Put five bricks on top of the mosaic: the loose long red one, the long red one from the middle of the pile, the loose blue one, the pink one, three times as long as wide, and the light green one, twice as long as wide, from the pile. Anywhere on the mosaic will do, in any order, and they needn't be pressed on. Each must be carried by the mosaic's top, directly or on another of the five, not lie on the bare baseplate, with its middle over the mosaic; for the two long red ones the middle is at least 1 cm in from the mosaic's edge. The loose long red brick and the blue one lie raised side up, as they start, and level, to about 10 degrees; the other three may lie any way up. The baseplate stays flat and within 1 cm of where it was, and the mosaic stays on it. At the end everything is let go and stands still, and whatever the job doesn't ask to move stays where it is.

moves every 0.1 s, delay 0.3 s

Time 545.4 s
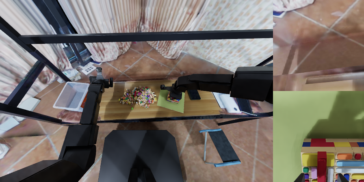C560 R562644319502600499534500594030e612546289 L438628352492551586599514501099e432606234

R460494503500516502500
R452499498499515504500
R455500497498516504500
R459499499498517503500
R459499501499517502500
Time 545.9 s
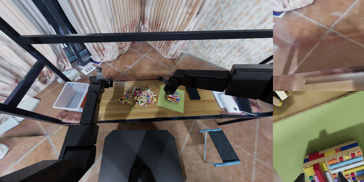C560 R552636325503600502564496576030e609548290 L438628352492551586599514501099e432606234

R460500501499517502500
R461500501499517502500
R465501503499518501500
R465502504499519501500
R464502503498519502500
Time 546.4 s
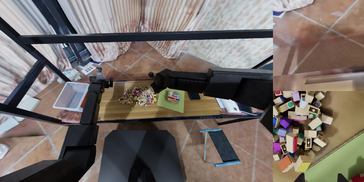C560 R535636326501600502584498554030e597556295 L438628352492551586599514501099e432606234

R464503503498519502500
R466503504499519501500e462510506
R467506504498519501500e461511504
R471508505499517500500
R481508504499512500500
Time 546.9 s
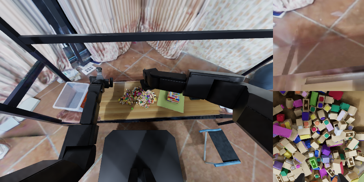C560 R516636329500600502598499519030e579564298 L438628352492551586599514501099e432606234

R491515499498508500500
R497517501499507500500
R498518499498507500500
R496514497498505500500
R496510498499504501500
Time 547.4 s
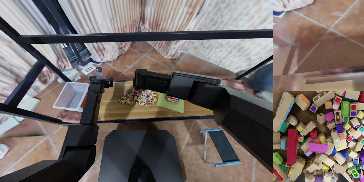C560 R505639331500600501600500498030e565569299 L438628352492551586599514501099e432606234

R499509499
R500510497
R500510497
R499510497
R499508498
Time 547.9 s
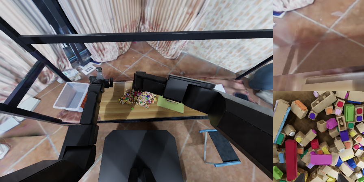C560 R504644331500600501600500492030e562572297 L438628352492551586599514501099e432606234

R499505497
R499502498
R498501498
R498501498
R498501498
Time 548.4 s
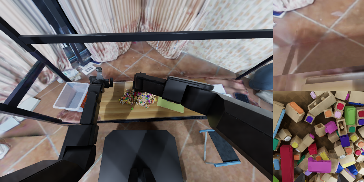C560 R505647331500600501600500492030e562574296 L438628352492551586599514501099e432606234

R499502498
R500502498
hold
hold
hold
hold
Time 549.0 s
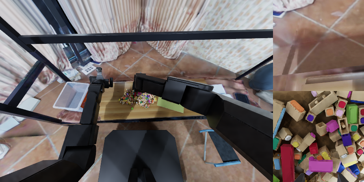C560 R504647331500600500600500492030e562574295 L438628352492551586599514501099e432606234

R500503501
R500506501500501500500
R501507500
R501507499
R501506500
R500505500
R500506499
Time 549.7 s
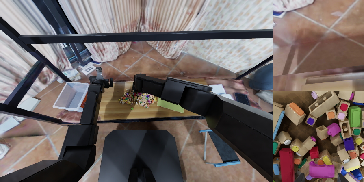C560 R504649331500600500600500491030e561575295 L438628352492551586599514501099e432606234

R500504499
R501502499
hold
hold
hold
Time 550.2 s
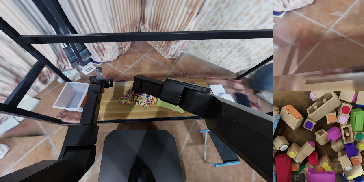C560 R504651331500600500600500491030e560576294 L438628352492551586599514501099e432606234

R500500500500500500470
R500500500500500500470
R500500500500501500478
R500500500500500500478
R500500500500500500478
R502492500
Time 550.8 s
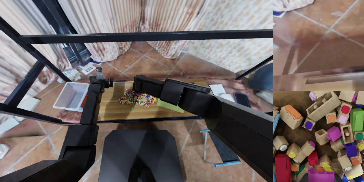C560 R504652331500600500600500491022e560576294 L438628352492551586599514501099e432606234

R504483501
R506466503501500500490
R508452505
R521459509504500501490
R530473505504500501490
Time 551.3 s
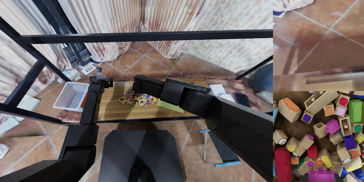C560 R504649329500600497599500488022e562575294 L438628352492551586599514501099e432606234

R536486498
R536491496502500501490
R535493495501501501490
R536496492
R537497493500501501490
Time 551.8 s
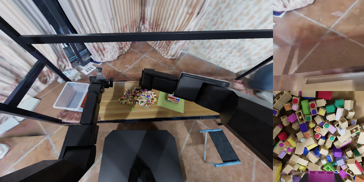C560 R517637330501600500599499486022e575569296 L438628352492551586599514501099e432606234

R536497493501501501490
R536497493501501501490
R536497492500501501490
R537496493501502500490
R537496494
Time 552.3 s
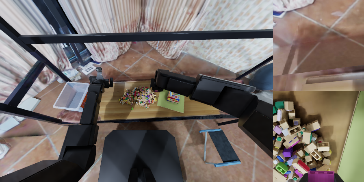C560 R535637327500600500598500483022e591568291 L438628352492551586599514501099e432606234

R536496493501501501490
R538496493
R538496493500502500490
R537497493
R534498494501501500490e524495478
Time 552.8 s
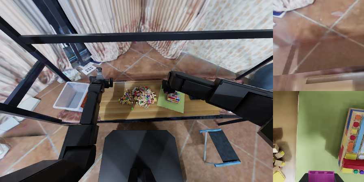C560 R553637324500600500598500480022e605566282 L438628352492551586599514501099e432606234

R532499494e521496478
R523499495501501500490
R516504498
R510508499
R511511497
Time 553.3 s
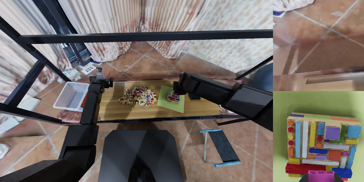C560 R569638322500600500597500477022e616564273 L438628352492551586599514501099e432606234

R513510498499502499490
R512507500
R509503501
R507504499
R505505500
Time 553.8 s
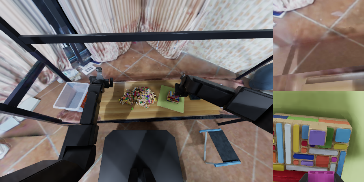C560 R572642321499600500597501477022e617565271 L438628352492551586599514501099e432606234

R505507500
R504508500
R504504500
R502501500
R500499501
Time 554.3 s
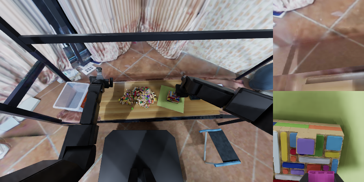C560 R575645321500600500597500477022e618566270 L438628352492551586599514501099e432606234

hold
hold
R500499501501501500514
R500499501501500500512
R499500499500500500511
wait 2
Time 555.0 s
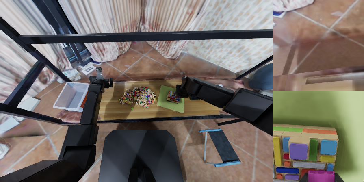C560 R576646321500600500597500476027e618566270 L438628352492551586599514501099e432606234

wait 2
R501491500
R503482499
R487472503
R474467508
R461474515504496501500
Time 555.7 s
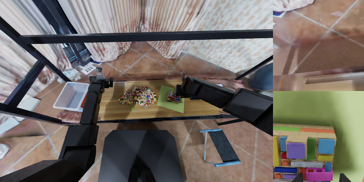C560 R575645320500600499597500475033e617566270 L438628352492551586599514501099e432606234

R455486513503495502500
R454495508502496501500
R472495507
R474492510
R471492511
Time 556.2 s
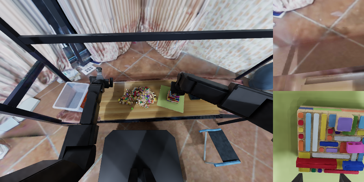C560 R562638321500600499597499475033e612566276 L438628352492551586599514501099e432606234

R462493512
R471495510
R478497510
R477497512
R468496514501499499500
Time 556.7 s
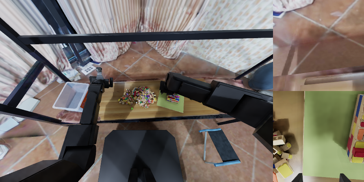C560 R545637322498600499597501478033e601569283 L438628352492551586599514501099e432606234

R473494511
R479495511
R477497512
R469497514
R474494511
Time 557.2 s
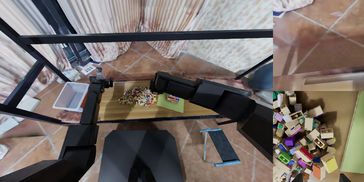C560 R531637323498600499598502479033e589572289 L438628352492551586599514501099e432606234

R478495511
R477497513
R469497514502500498500
R474494511
R479497512
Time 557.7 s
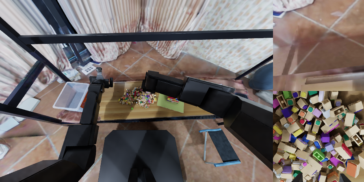C560 R518637325499600498598501478033e577573293 L438628352492551586599514501099e432606234

R477500514502501498500
R474501514502501498500
R475496511
R489503512
R497510513503501498500
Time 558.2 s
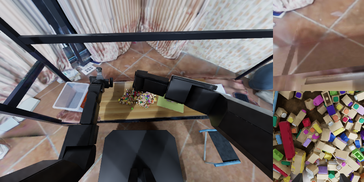C560 R503638326499600497598501479033e564573296 L438628352492551586599514501099e432606234

R501513510
R497512504
R496511501e492509493
R500507502
R501508500
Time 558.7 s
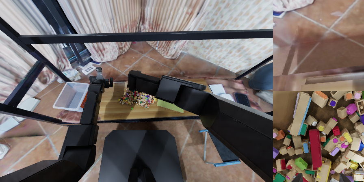C560 R496641329500600500598500480033e555574296 L438628352492551586599514501099e432606234

R502508501
R501508501
R502509500
R502507501
R502504500
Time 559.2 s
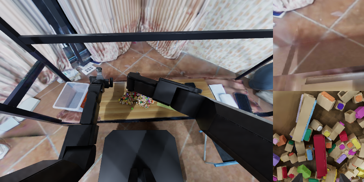C560 R495645330500600501598500480033e552577294 L438628352492551586599514501099e432606234

R501501501
hold
hold
hold
hold
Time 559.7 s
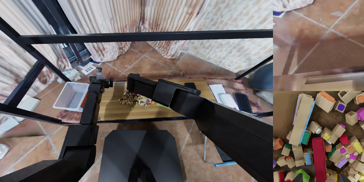C560 R495647330500600501598500480033e552578293 L438628352492551586599514501099e432606234

hold
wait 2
R500502502500495501488
R499504502500490500488
R504505502500494499494
R506506503
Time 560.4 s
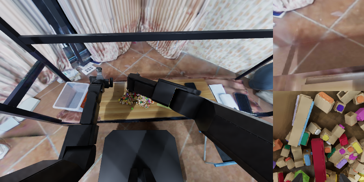C560 R496647330500600500598500479033e552578293 L438628352492551586599514501099e432606234

R506506503
R506508502
R504508502
R503509500
R501507497
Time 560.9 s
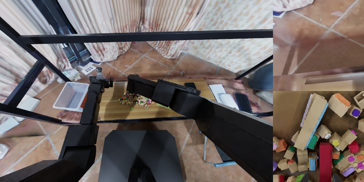C560 R494650330499600500599501489021e551578293 L438628352492551586599514501099e432606234

R500504496
R500502497
R500502498
R500502498
hold
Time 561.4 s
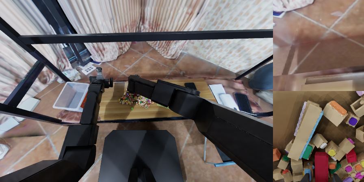C560 R495652331500600500599500488021e551578292 L438628352492551586599514501099e432606234

hold
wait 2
R500499500500500500479
R500499500500500500479
R500499500500500500491
R500500500500500500491
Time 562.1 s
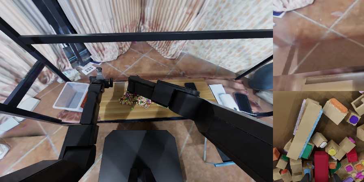C560 R495652330500600500599500488021e551578292 L438628352492551586599514501099e432606234

R500500500500500500491
R502492501
R505484503
R505467505501500500491
R507452508503500500491
R519457513505499501491
R529471510505499501491
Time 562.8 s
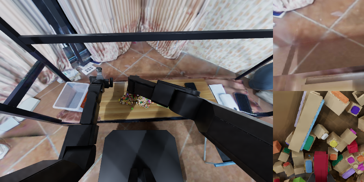C560 R495650328500600497599500486010e552578293 L438628352492551586599514501099e432606234

R536485503
R537490501
R535492500502500500491
R537495501
R539496501
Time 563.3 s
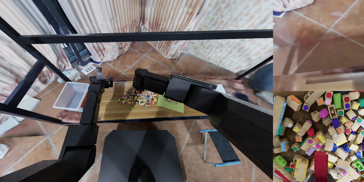C560 R507638330499600498599500483010e566573296 L438628352492551586599514501099e432606234

R538497498501501500491
R537498496
R536498496501501501491
R538497497
R538497496500501500491e534491489
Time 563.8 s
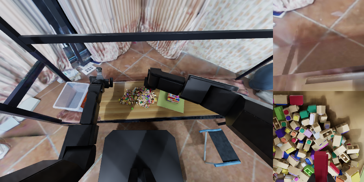C560 R525637330501600500598499482010e582571293 L438628352492551586599514501099e432606234

R538497497500502500491
R538495499
R538496498501501500491
R539500497
R536501497501501500491
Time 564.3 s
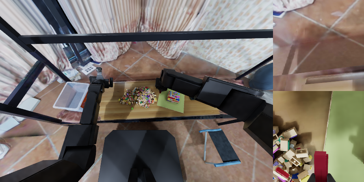C560 R541637329500600499598500479010e595569288 L438628352492551586599514501099e432606234

R533501497
R524499497500501500491
R514504498
R509509499
R510512497
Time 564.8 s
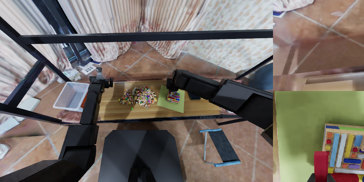C560 R560638328500600500597500477010e608566280 L438628352492551586599514501099e432606234

R513512498
R512509500
R510505501
R508505500
R506506500
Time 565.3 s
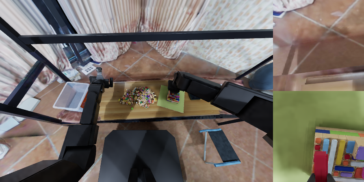C560 R562642327499600500598501478010e609567278 L438628352492551586599514501099e432606234

R505508499
R504509499
R505505500
R503502500
hold
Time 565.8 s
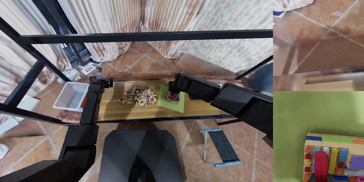C560 R564645327500600500597500477010e609568277 L438628352492551586599514501099e432606234

hold
R501500501500501500514
R501500500500501500514
R501500500500501500512
hold
hold
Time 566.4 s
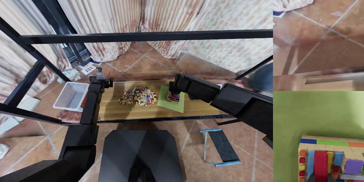C560 R565645328500600500597500476016e609569277 L438628352492551586599514501099e432606234

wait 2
R502492500
R503483500
R488473500501492500500
R474466500503484501500
R464472503504482501500
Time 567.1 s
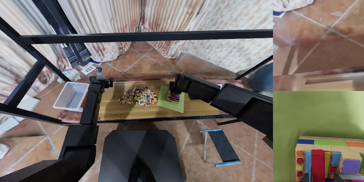C560 R566645327500600499597499475022e609568277 L438628352492551586599514501099e432606234

R461485500503482501500
R465494498502485500500
R458493497501484501500
R458491500502483501500
R462490501503485501500
